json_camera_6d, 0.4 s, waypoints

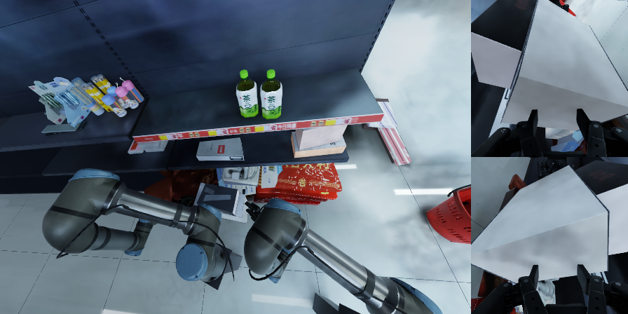R 68 291 976, -64 -38 67, -14 -80 -58, 61. L -233 278 1055, 91 -27 32, 7 84 53, 60. Camera 1493, -19 -51 -84
{"right": {"position": [0.068, 0.291, 0.976], "rotation": [-0.757, 0.464, -0.459, -0.137, -0.801, -0.583], "gripper": 0.061}, "left": {"position": [-0.233, 0.278, 1.055], "rotation": [0.414, 0.462, -0.784, 0.065, 0.844, 0.532], "gripper": 0.060}}

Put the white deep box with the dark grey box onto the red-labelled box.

{"right": {"position": [0.058, 0.275, 0.964], "rotation": [-0.750, 0.476, -0.460, -0.135, -0.790, -0.598], "gripper": 0.060}, "left": {"position": [-0.231, 0.263, 1.042], "rotation": [0.393, 0.472, -0.789, 0.068, 0.841, 0.537], "gripper": 0.060}}
